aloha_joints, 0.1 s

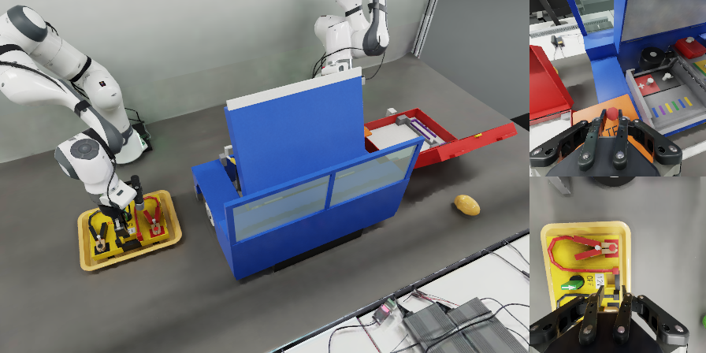R joints 99 -32 -107 -132 -44 132 -63, 508 -583 118, 0 0 -100, 100 -5 0, 37. L joints -49 -12 22 -151 59 167 -65, 457 258 241, 56 -13 -82, -26 -97 -2, 25. Camera 1335 -459 1077, -64 29 -71, 41 91 0
[-0.849, -0.212, 0.391, -2.632, 1.032, 2.912, -1.138, 0.30, 1.734, -0.561, -1.866, -2.308, -0.768, 2.305, -1.092, 0.43]

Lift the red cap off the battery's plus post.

[-0.826, -0.126, 0.387, -2.605, 1.116, 2.987, -1.242, 0.01, 1.734, -0.561, -1.866, -2.308, -0.768, 2.305, -1.092, 0.44]
